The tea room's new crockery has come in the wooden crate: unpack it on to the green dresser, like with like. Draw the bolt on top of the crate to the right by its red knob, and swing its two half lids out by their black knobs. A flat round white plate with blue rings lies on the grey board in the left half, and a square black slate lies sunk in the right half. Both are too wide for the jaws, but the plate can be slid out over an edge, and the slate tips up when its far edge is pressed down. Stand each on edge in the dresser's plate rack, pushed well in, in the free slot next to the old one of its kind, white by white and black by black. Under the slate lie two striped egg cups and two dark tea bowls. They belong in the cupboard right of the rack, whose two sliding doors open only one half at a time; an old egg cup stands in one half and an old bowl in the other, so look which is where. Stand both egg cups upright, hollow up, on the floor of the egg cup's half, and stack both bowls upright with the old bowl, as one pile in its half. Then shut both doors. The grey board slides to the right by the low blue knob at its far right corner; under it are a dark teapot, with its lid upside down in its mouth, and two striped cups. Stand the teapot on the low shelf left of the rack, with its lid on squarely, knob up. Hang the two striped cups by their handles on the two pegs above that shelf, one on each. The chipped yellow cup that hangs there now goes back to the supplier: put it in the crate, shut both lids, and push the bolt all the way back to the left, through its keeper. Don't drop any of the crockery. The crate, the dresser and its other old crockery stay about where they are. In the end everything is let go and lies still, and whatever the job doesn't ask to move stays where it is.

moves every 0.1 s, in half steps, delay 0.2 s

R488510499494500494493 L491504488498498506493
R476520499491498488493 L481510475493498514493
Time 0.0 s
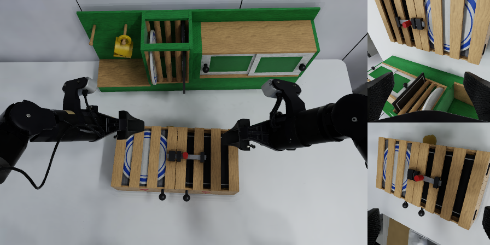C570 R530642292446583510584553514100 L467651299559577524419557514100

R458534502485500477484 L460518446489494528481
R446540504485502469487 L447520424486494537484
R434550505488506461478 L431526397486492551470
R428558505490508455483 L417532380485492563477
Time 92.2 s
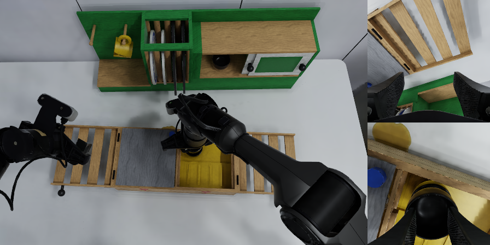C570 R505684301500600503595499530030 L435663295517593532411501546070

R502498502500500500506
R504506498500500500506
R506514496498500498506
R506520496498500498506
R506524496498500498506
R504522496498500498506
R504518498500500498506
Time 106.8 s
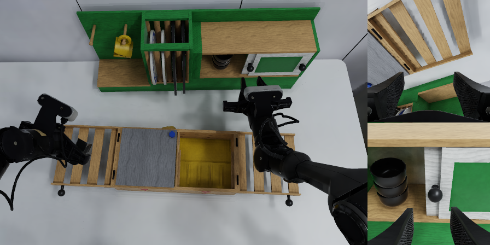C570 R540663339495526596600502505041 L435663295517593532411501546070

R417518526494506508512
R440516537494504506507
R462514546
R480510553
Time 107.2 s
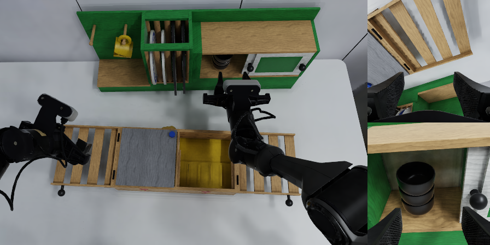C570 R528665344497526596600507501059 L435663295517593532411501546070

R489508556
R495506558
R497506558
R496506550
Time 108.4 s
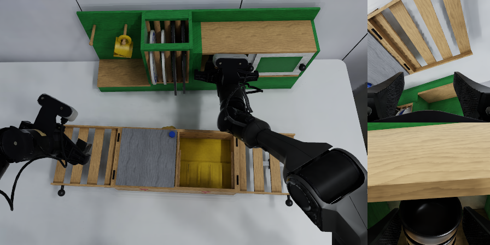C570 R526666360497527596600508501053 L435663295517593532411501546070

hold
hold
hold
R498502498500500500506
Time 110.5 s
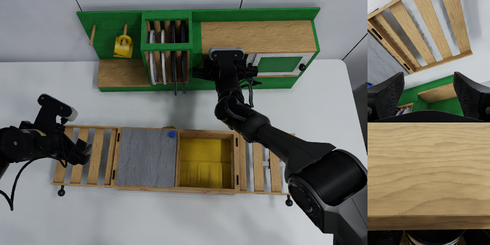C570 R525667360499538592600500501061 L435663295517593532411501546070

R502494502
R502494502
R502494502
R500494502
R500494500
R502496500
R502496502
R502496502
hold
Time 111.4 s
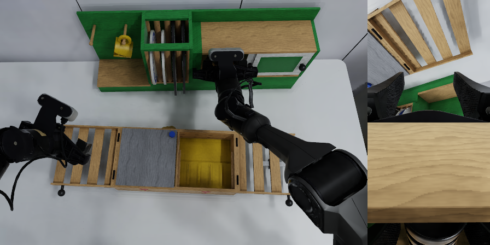C570 R525667360499538592600500501061 L435663295517593532411501546070

hold
R500498490
R499500478
R502502464
R498502454
R495504434
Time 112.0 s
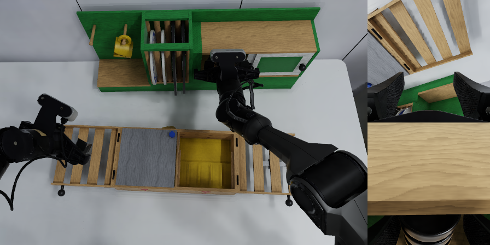C570 R527667358500538593600500500061 L435663295517593532411501546070

R496504420
R516500417506496500491
R538494420510496498491
R567486445516492501479
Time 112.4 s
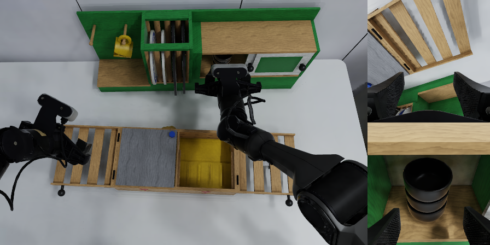C570 R527667346500538593600499501057 L435663295517593532411501546070

R587480470520492503483
R581480490518492505486
R560484497514494505494
R528490497508496502500
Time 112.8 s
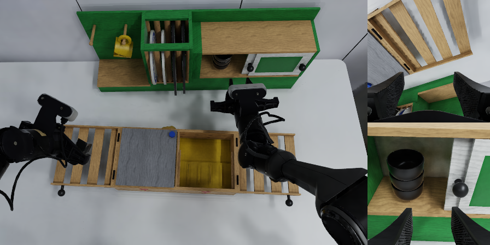C570 R539664338496529596600499505034 L435663295517593532411501546070

R510496498
R504500498
R504502498
R504502498
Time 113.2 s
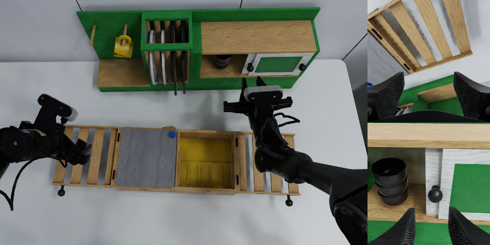C570 R542663338493526596600500507031 L435663295517593532411501546070

R504504500
R504502500
hold
hold
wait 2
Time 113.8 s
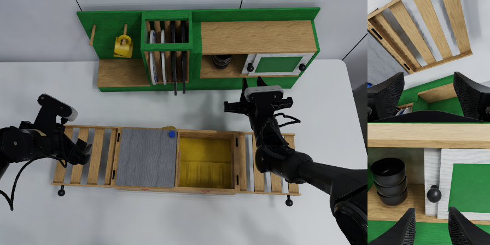C570 R543663338494526596600500506031 L435663295517593532411501546070

hold
R500502510
R499502520
R498502536
R496504550
R494508548
R494510540
R493510524
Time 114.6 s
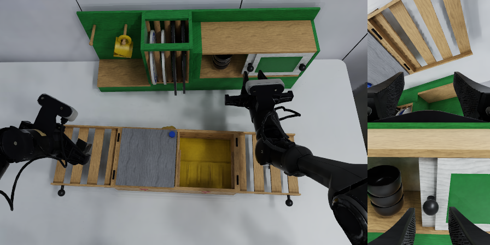C570 R543662344494524597600501506031 L435663295517593532411501546070

R493508514
R482508507
R470508505
R442506503
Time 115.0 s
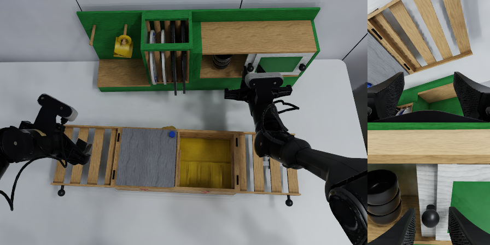C570 R543662347494525597600501506031 L435663295517593532411501546070

R418508500
R400506499
R392506497
R392506497
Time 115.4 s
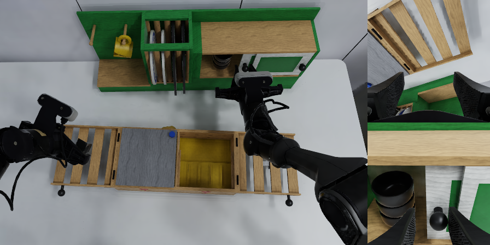C570 R534662347495525597600501505031 L435663295517593532411501546070

R394506497
R412506498
R428506497
R446506498
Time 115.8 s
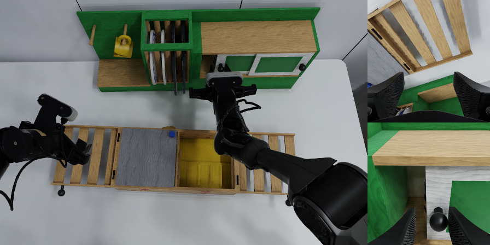C570 R518662347495525597600500505031 L435663295517593532411501546070

R454506498498500500500
R466506498
R474506499
R484506489
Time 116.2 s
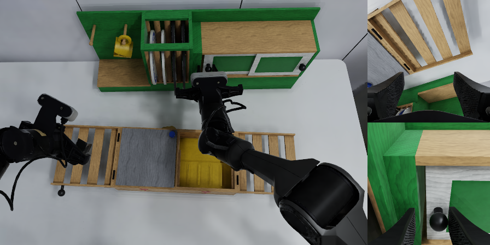C570 R513662347496525597600501504031 L435663295517593532411501546070

R489504481
R498504464
R506502448
R506496452
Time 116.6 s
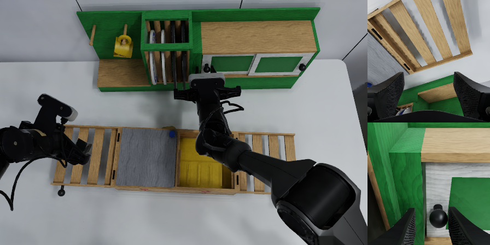C570 R513664344496526596600499504031 L435663295517593532411501546070

R504494462
R497494478
R495494488
R490494494
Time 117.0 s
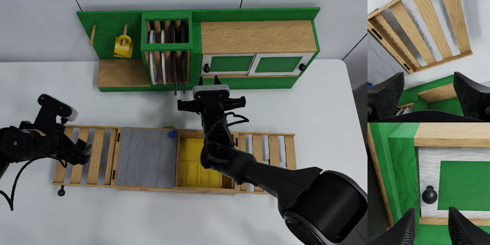C570 R515664338496526596600499504031 L435663295517593532411501546070

R490496496
R490496496
R490496496
R492496496
R494498498
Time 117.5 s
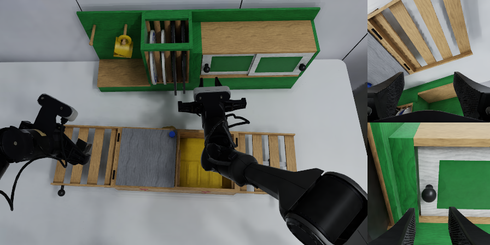C570 R515663338496526597600500505031 L435663295517593532411501546070

hold
hold
hold
hold
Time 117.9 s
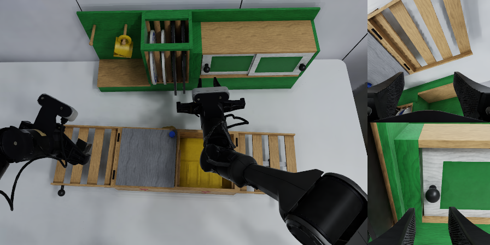C570 R514663337495526597600500505031 L435663295517593532411501546070

R494502494490490510500
R487504485481482519500
R479508477469476529500
R477512473460474532500
R470516459442470537500
R462518446430466539500
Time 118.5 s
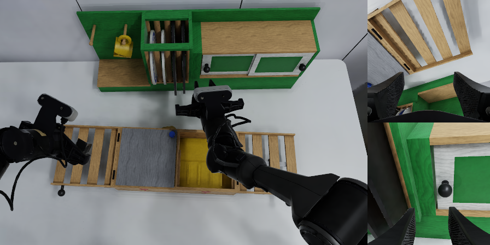C570 R511662334480536591598515516031 L435663295517593532411501546070

R455520432417468530500
R449516430417470522500
R462506448437480511500
R466504446438488493500
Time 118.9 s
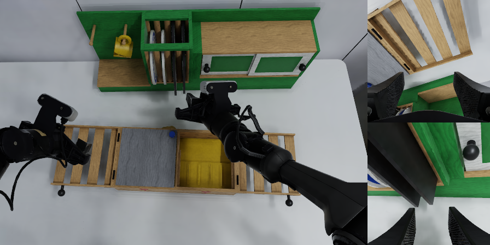C570 R504666325456563565589541521031 L435663295517593532411501546070

R467506440433490477500
R463510430430500455500
R462520418433506439500
R469540427451518428500
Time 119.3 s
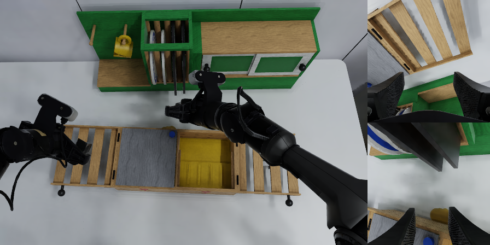C570 R496664317458583536591541512031 L435663295517593532411501546070

R481554441465526426500
R495558470480520445500
R506554490489514467500
R510534500495506484500
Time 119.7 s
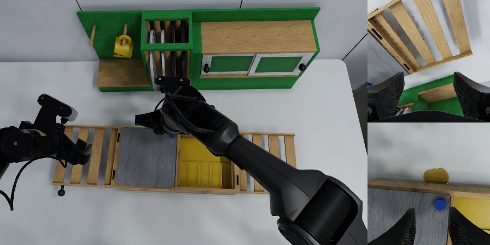C570 R489671306494598519600506498031 L435663295517593532411501546070

R510518506496504494500
R508506504498504496500
R506504502
R506504502
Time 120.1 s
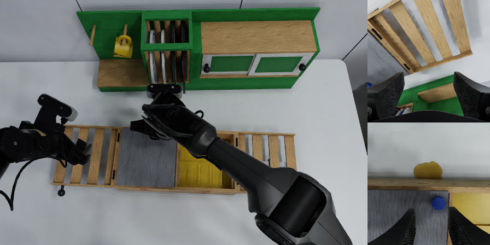C570 R490674306499598518600501498031 L435663295517593532411501546070

R508504502
R506506502
R504504500
R504504500
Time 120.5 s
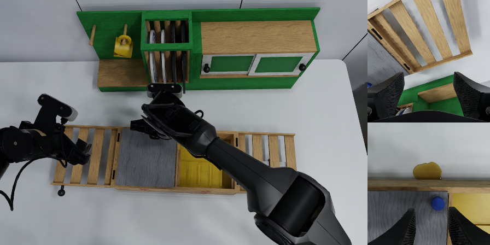C570 R490674307500598517600501497031 L435663295517593532411501546070

R502500500
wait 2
R502510502
R502518504
R504532506
R506546508
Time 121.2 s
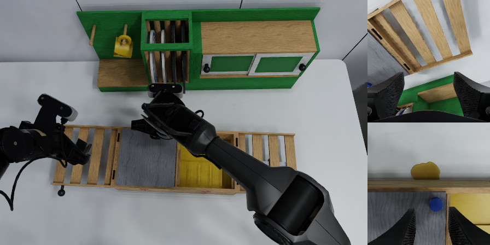C570 R491675307501599517600500496031 L435663295517593532411501546070

R504546506
R500538504
R498522500
R498512500
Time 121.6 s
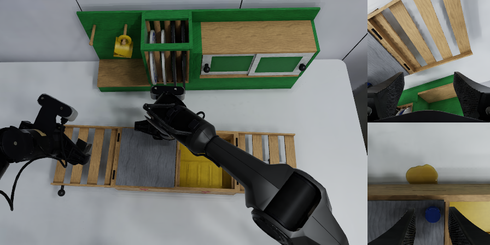C570 R492681308501599516600499496031 L435663295517593532411501546070

R512508499
R526506497
R550504496
R570504497
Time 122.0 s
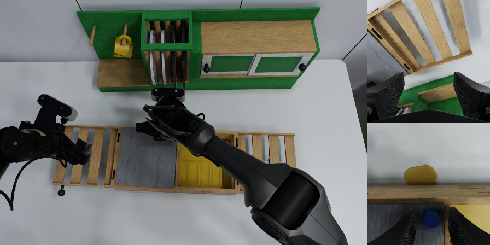C570 R493682308501599517600500495031 L435663295517593532411501546070

R586504496
R596504496
R602504497
R602504497
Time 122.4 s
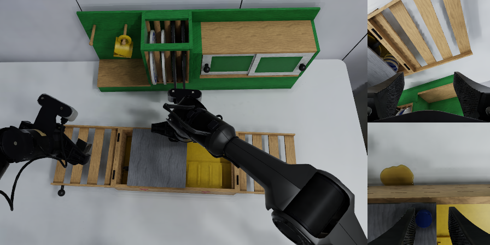C570 R505682307501599517600500494031 L435663295517593532411501546070

R600502497
R596502496
R582502496
R570502497
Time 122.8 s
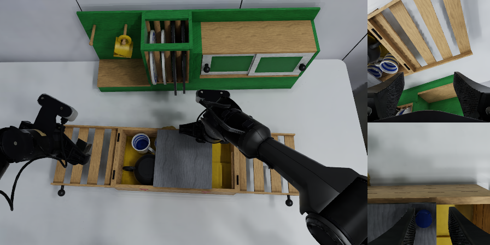C570 R521682307501599516600500495031 L435663295517593532411501546070

R552502496
R540502498
R524502499
R512502499
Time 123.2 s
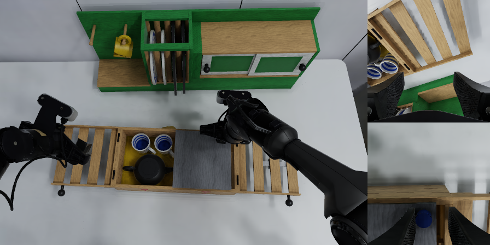C570 R531682306501599516600500495031 L435663295517593532411501546070

R506502498
R506502498
R498486496
R492472494
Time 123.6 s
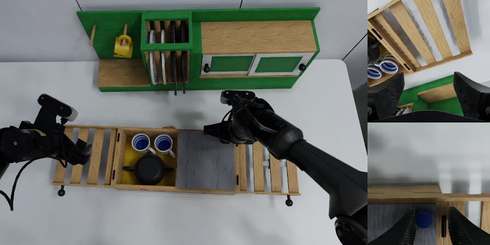C570 R532682306501599516600500495031 L435663295517593532411501546070

R484460493500500498500
R476450493
R480460495
R484474495
R490486498
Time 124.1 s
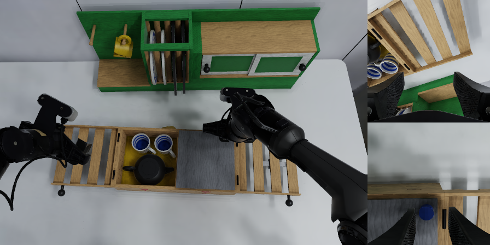C570 R531677306502599516600499495031 L435663295517593532411501546070

R490490500
R490490500
R490490500
R492490500
R496492502
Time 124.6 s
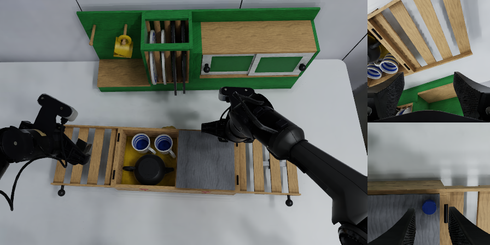C570 R530676305502599516600499495031 L435663295517593532411501546070

R498496502
hold
hold
hold
